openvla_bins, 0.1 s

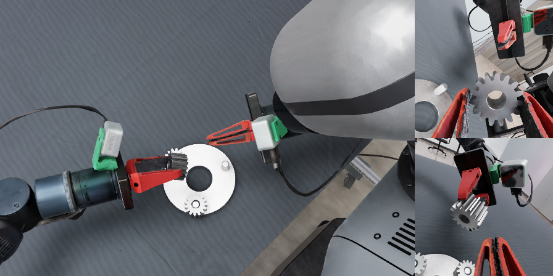R 11 1 664, -96 26 3, -27 -95 -14, 0. L -59 48 668, 95 -22 23, 29 32 -90, 42. Camera 805, 0 -31 -95

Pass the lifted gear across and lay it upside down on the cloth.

128 130 130 127 132 126 0 127 132 130 127 119 132 79
